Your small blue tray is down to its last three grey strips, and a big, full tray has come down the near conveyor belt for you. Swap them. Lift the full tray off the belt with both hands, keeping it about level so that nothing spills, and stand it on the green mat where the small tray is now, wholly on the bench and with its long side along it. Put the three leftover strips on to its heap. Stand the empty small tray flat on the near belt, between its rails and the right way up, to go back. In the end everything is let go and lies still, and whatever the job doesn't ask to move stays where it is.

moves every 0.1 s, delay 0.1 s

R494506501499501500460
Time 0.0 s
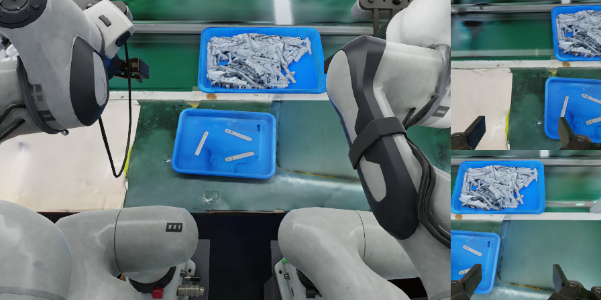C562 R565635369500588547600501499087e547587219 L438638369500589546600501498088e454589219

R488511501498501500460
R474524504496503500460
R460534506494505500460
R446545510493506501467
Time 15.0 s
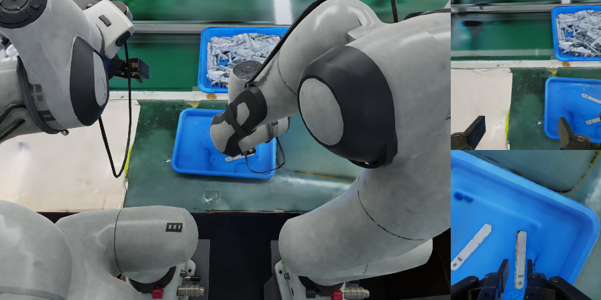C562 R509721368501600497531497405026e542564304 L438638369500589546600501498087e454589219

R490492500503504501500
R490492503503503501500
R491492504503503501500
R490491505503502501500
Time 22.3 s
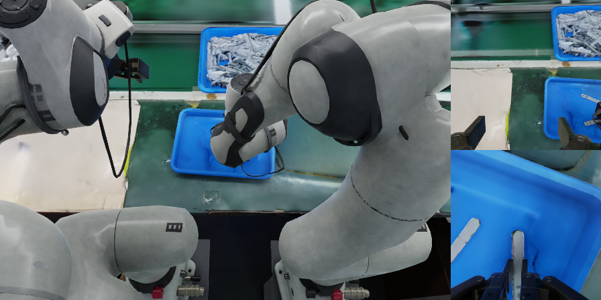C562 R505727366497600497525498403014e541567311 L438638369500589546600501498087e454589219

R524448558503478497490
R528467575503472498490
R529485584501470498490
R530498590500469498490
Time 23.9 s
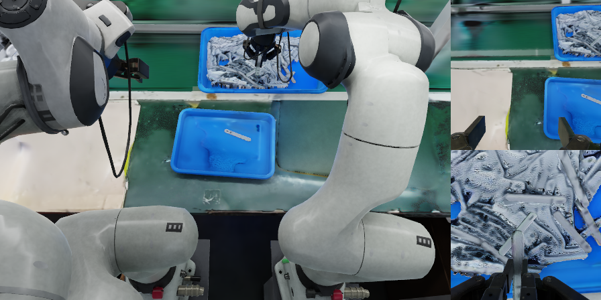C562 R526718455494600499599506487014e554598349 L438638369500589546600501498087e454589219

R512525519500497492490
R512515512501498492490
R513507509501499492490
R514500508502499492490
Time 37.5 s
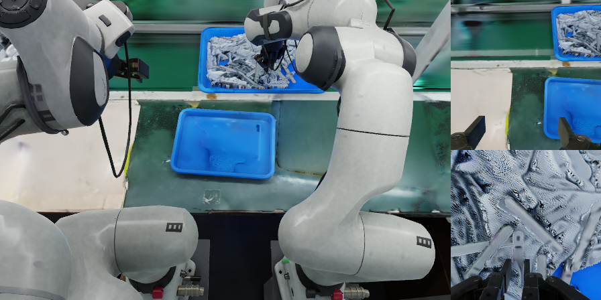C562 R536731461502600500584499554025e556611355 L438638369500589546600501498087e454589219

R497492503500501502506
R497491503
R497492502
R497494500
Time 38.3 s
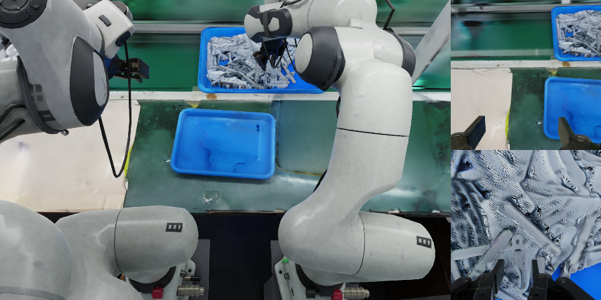C562 R536729462500600500585500553038e556611355 L438638369500589546600501498087e454589219

R500498498
R500498498
R500498498
R500498498
R500499498
hold
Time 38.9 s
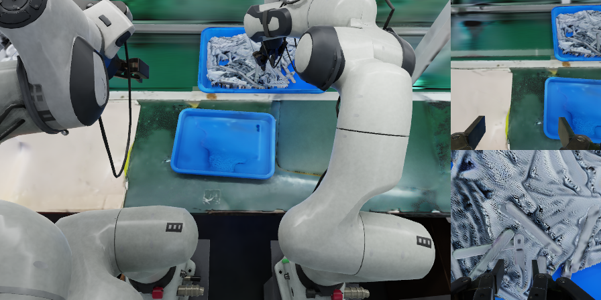C562 R535729462500600500585500553038e556611355 L438638369500589546600501498087e454589219

hold
hold
hold
hold
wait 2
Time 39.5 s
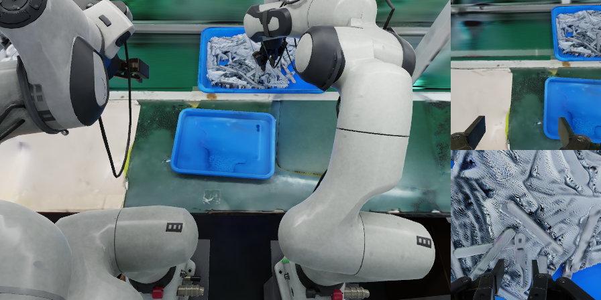C562 R535729461500600499584500554038e556610355 L438638369500589546600501498087e454589219

hold
hold
hold
hold
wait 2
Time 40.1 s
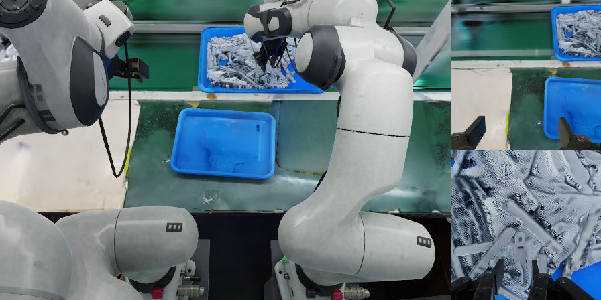C562 R536729461500600499584500553038e556610355 L438638369500589546600501498087e454589219

hold
hold
R500491501 L502509501500500499460
R500482501 L503517502499500499460
R507467502500501500500 L507537504498501498460
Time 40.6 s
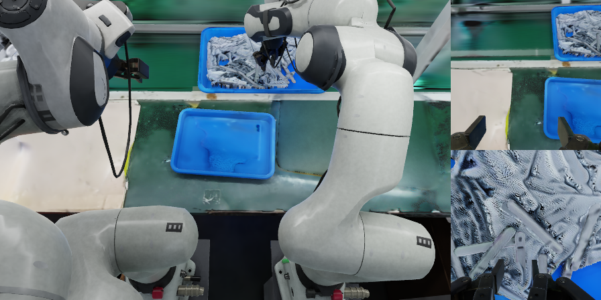C562 R535728461500600499585500553038e556609355 L438638369500589545600501498079e454588219

R513455500500502501500 L511554507497502496468
R534462500499509506500 L515572509496502495483
R552474500499516512500 L518581510496503493494
R568491501499520515500 L521586510495503492500
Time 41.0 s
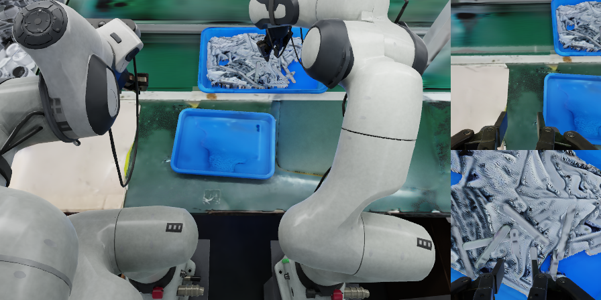C562 R539717463496600501587503549038e559605352 L440652371501590543600500498039e453584223

R576504502499521516500 L522587510495504492500
R575511504501522517500 L521587510494504493500
R569513508503522517500 L520587511494504493500
R562514512504522516500 L518588511494504494500
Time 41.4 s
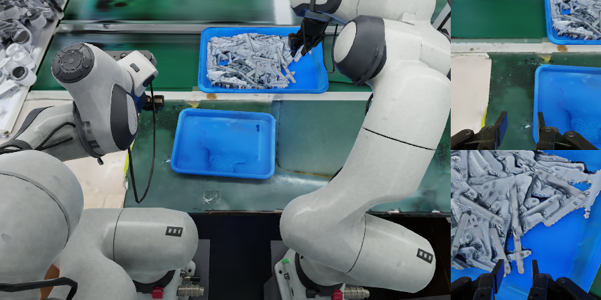C562 R567715463478597505595520525038e574604349 L446678374511591539599490495040e447571243

R558514514505521515500 L515591509494504496500e490460633
R547513516505518513500 L511585505494503499500
R539511517505515511500 L509575504494503500500
R527509517504511508500 L505556507495502500500
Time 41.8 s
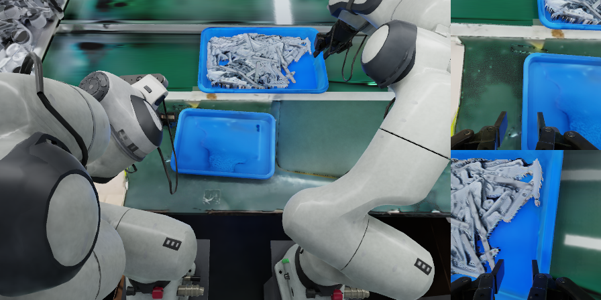C562 R583717463468594513595531508038e584607346 L451700375518592535598484493040e443562270

R520508516503508506500 L503541510497502500500e496505580
R512507515503506504500 L502530509e502506561
R509506515503505504500 L501524507e507506548
R506506513502503503500 L500519505499502501500e511505537
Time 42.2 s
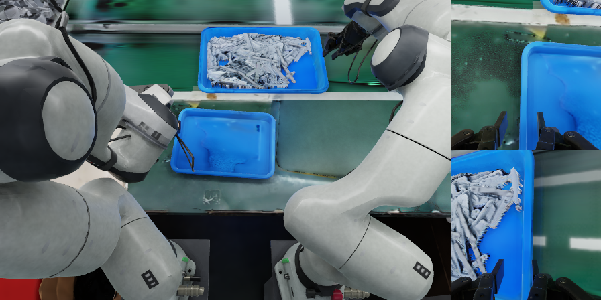C562 R590718465464591518593537501038e589610345 L453711377520593532598481492040e439562291

R506506512502503503500 L499514505e515503528
R505507511502502502500 L498508504
R503507510 L498504503
R502507510 L499502501
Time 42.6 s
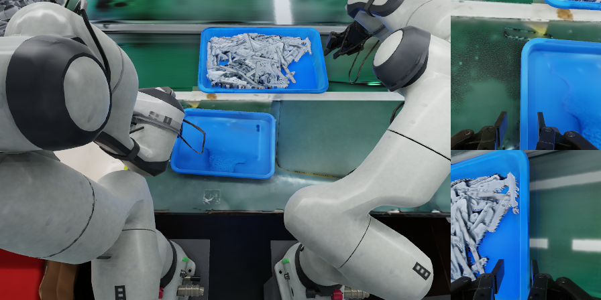C562 R592718465463591520592538499038e589610345 L453715378520593531598482492040e441563299

R501506510
R501506510
R501506509 L500502499
R501506508
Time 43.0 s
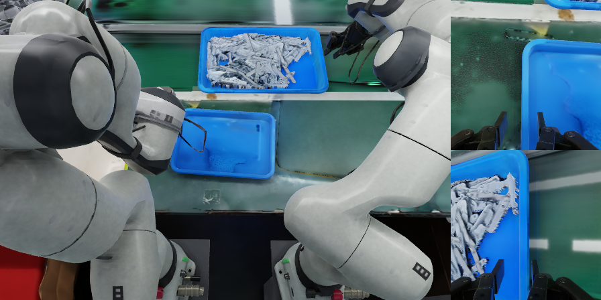C562 R592718466463590520592538499038e590611345 L453715378520593531598482491040e442563299

R501505506
R501503504
R500501502
hold
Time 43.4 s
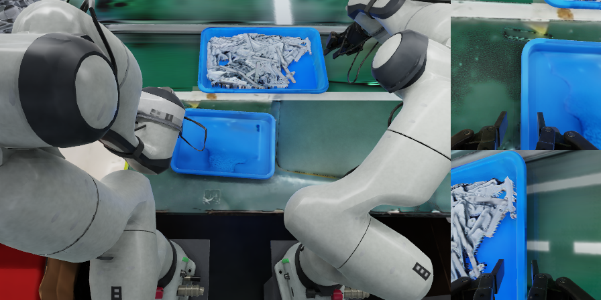C562 R592720468462590522592540498038e590614346 L453716378520593531598482491040e443563300

R499498499
R499498498
R499499498
R499499497
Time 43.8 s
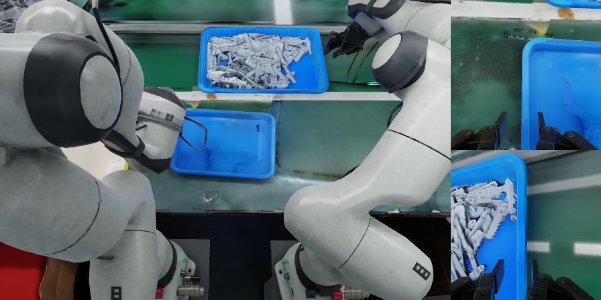C562 R592720469462590522592540499038e590614346 L453716378519593531598483491040e443563300

R500499497
R500499497
R500499497
R500499497
R500499497
R500499497
R500500497
R500500497
R500501497
R501501497
R501501498
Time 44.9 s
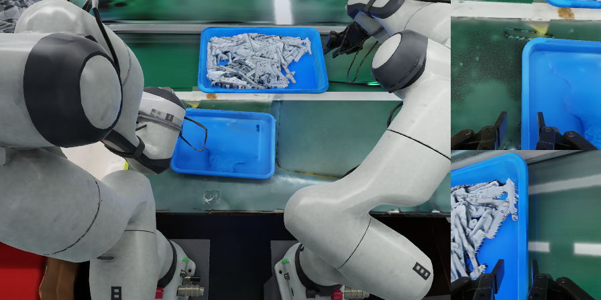C562 R592720468462590522592539499038e590614346 L453716378519593531598483491040e443563300

hold
hold
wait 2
L503509501
L505516503
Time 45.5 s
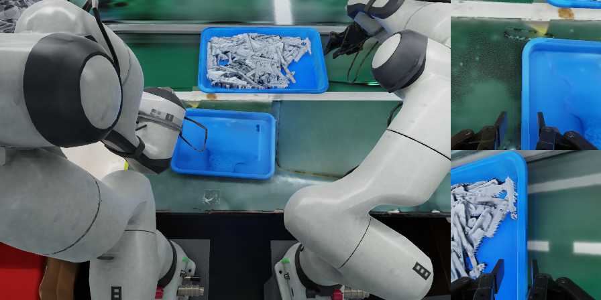C562 R592720468462590521592539499038e590613346 L453716378520593531598482491040e443563301

L506517504e478514536
L508519507e485515540
L509521505e488516540
L507521505e491515537
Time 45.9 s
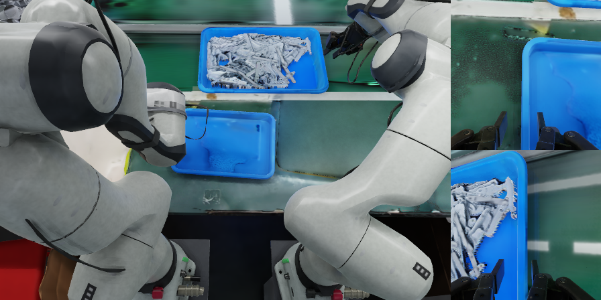C562 R592720468462590521592539499038e590613346 L454719379520593532598482491040e442564306

L503516505
L501513505
L500511505
L499511506
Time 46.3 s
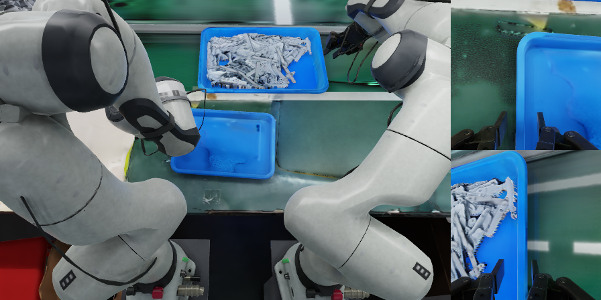C562 R592720468462590521592539499038e590613346 L455723379521593531598481491040e442567313

L500509506
L501508506
L501508506
L500506505
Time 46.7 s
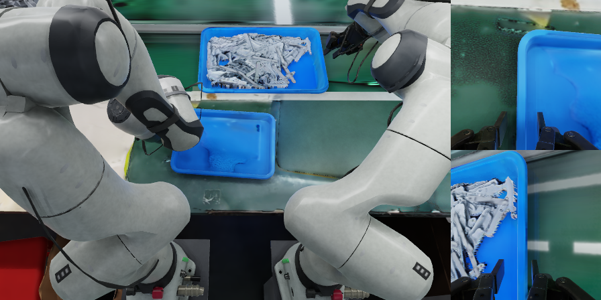C562 R592720468462590521592539499038e590613346 L455726380520593531598481491040e442569316

L500504505
L500503504
L500502504
L500501504
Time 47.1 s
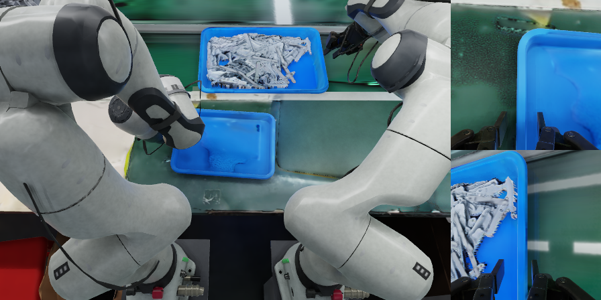C562 R592720468462590521592539499038e590613346 L456727380520593531598482491040e442569318

L500501504
L499501503500500501460
L499501502499500501460
L499501500499500501461
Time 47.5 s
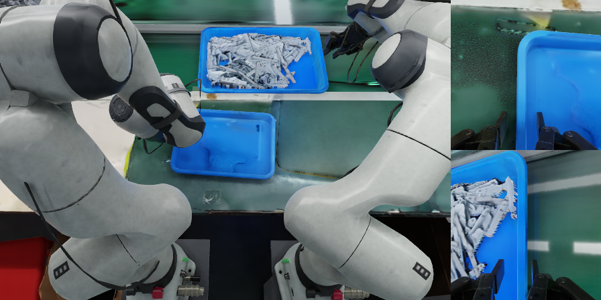C562 R592720468462590521592539499038e590613346 L456727381520593531598482491031e442570318

L500500500500500501476
L501500500500500500487
L501500500500500500487
L501500500500500500487
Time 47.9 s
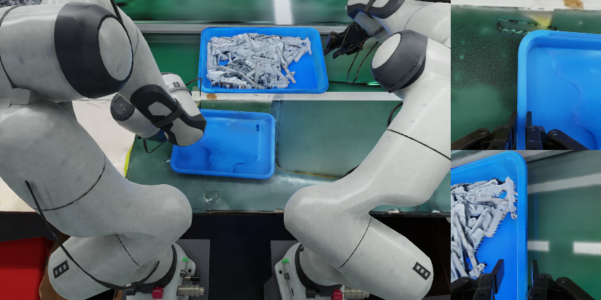C562 R592720468462590521592539499038e590613346 L455727381519593531598483491013e442570319

hold
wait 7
L501488500
L501476499
L497470501501499499490
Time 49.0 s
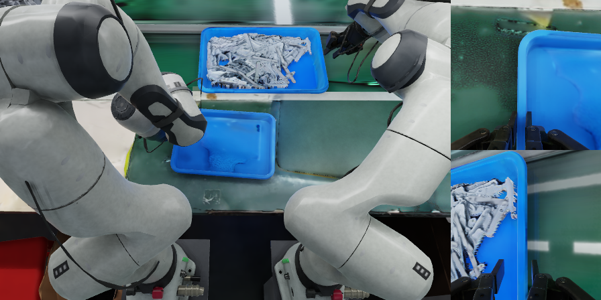C562 R592720468462590521592539499038e590613346 L456726382519593530598483491013e441570318

L491466502e520476446
L484458506e603474424
L470466518e574476447
L454474523496499503490e538482465
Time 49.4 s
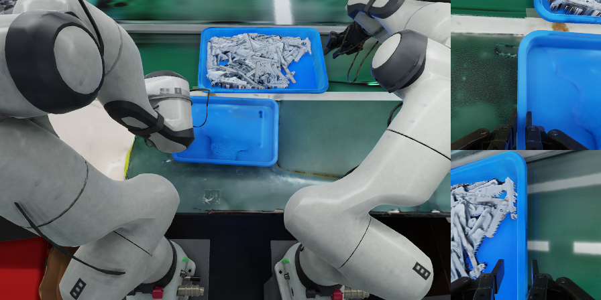C562 R592720468462590521592539499038e590613346 L457717389524591535597479490013e437567311

L441485527493498507490e503494484
L436494536494497506490e473505503
L435501547495497503490e452515518
L435506557496497499490e442522528
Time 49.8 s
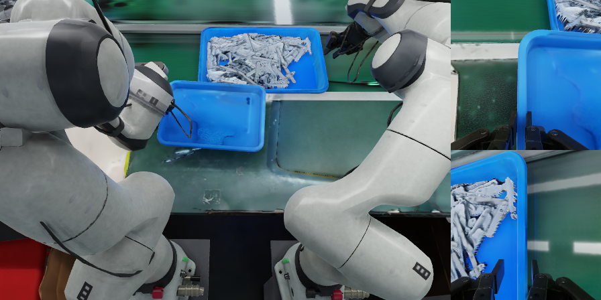C562 R592720468462590521592539499038e590613346 L444710398518593533598484490013e442564306

L439508566497497497490e440528536
L445511569498497495490
L453512567498498495490
L459510565498498496490
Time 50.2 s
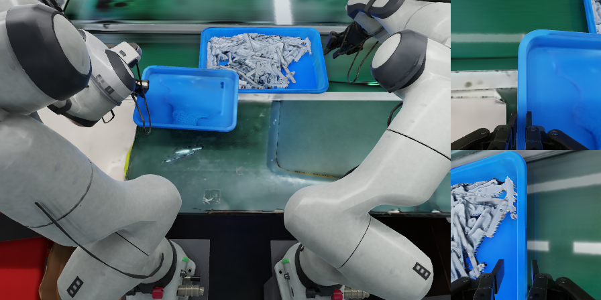C562 R592720468462590521592539499038e590613346 L423710416516593533599485493013e429570313

L460505565498498498490
L458500566
L455496566e468538528
L453495566e466542526
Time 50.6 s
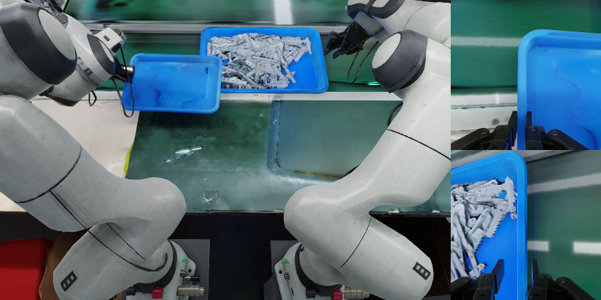C562 R592720468462590521592539499038e590613346 L410714434518593532598483494013e418581324

L450495567499497499490
L447495567499497499490
L446495568499497499490
L447494569499497500490e475565531
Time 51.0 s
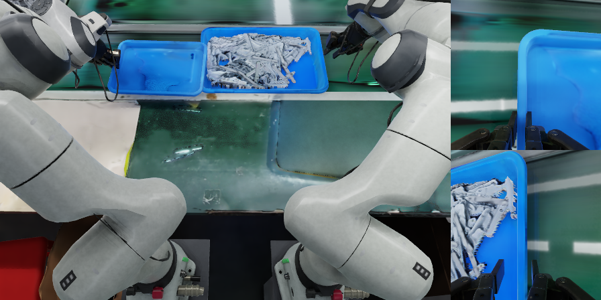C562 R592720468462590521592539499038e590613346 L393715453518593532598482494013e409596333

L451497568500497500490e479572532
L453500566500496499490
L462510552501496499490
L471519539500496500490
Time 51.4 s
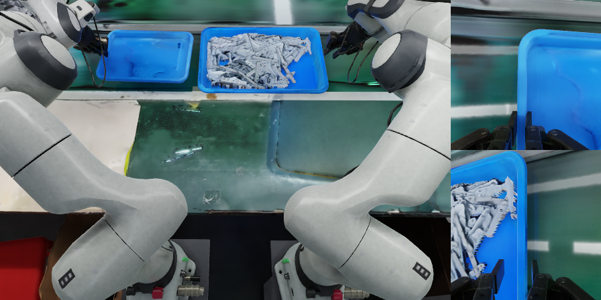C562 R592720468462590521592539499038e590613346 L382717468518593531598483494013e405611340

L482524526500497500490
L488524516e496544509
L490516511e494533503
L491508508
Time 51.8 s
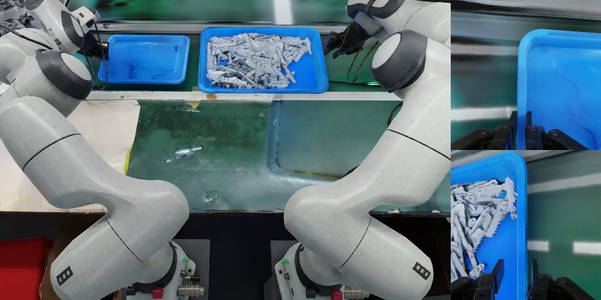C562 R592720468462590521592539499038e590613346 L379731474518593530598482495013e405628346

L490499507501497500490
L489495505501497500490
L500500500500500500490
hold
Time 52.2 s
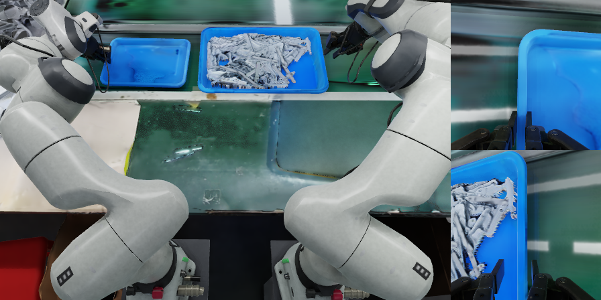C562 R592720468462590521592539499038e590613346 L379735475519593531598482495013e404633347

L500499500
L500498500
L500497499
L500496499
L500495499
L500495499
L500490499500500500525
L500484499500500500525
L500483499500500500525
L500481499500500500516
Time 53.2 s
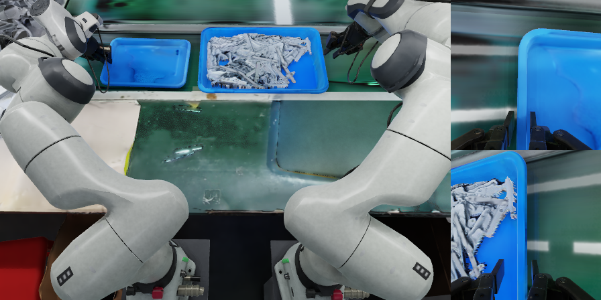C562 R592720468462590521592539499038e590614346 L379735475519593531598482495028e404633347

L497471497
L495460494e488472486
L495447489e485461480
L495436484
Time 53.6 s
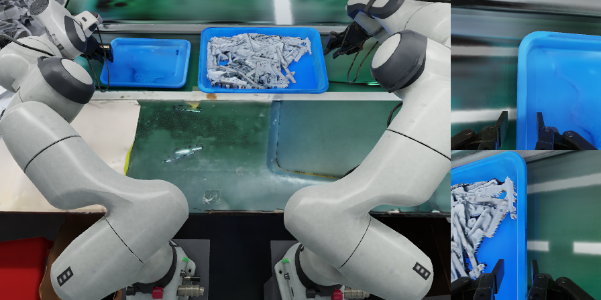C562 R592720468462590521592539499038e590614346 L379733476519593532598482494038e404632346

L513441480497500499500
L532448478494500499500
L558464480491500498500
L576476483490500497500
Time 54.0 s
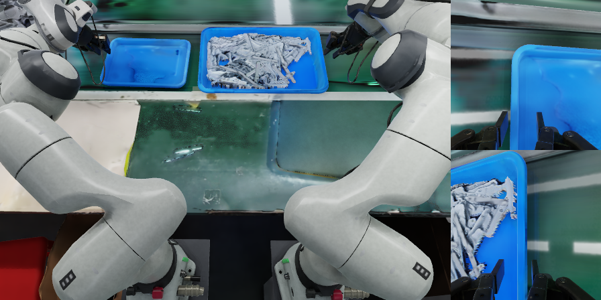C562 R592720468462590521592539499038e590614346 L383721474522592532597479494038e402624343

L584484485490500497500
L585487487490500497500
L583487487490500497500e514478501
L580485488491500497500e513482501
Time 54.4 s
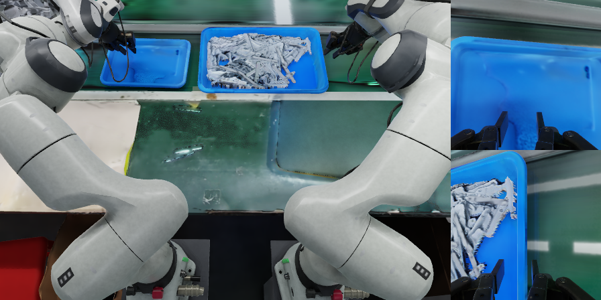C562 R592720468462590521592539499038e590614346 L409721473528593524596472494038e407618345

L577484488491500497500
L575485489492500498500
L575487490492500498500
L576487492492500498500
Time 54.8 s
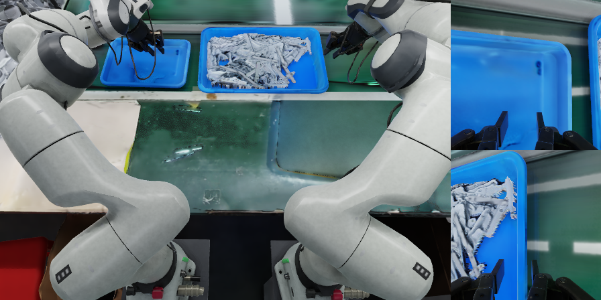C562 R592720468462590521592539499038e590614346 L435722472535592516594466496038e413618349

L569487493492500498500
L562487495493500498500e514502508
L546487497495499498500e508504505
L532487500496499498500
